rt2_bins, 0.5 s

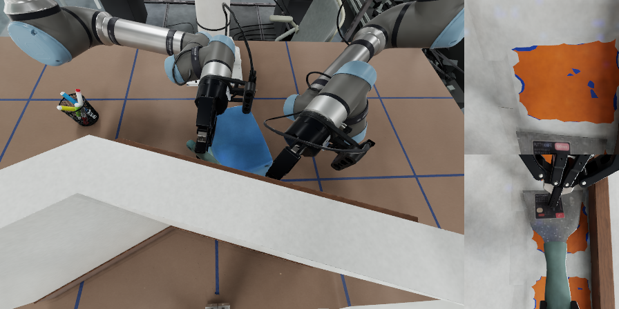R 630 -25 345, 98 -17 0, 0 0 100, 27. L 717 89 344, 69 -69 -22, 15 -15 98, 1. Camera 803 9 703, -41 7 -91, 6 100 5

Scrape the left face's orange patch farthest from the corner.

0 129 128 128 128 128 128 255 128 128 127 128 129 128 252
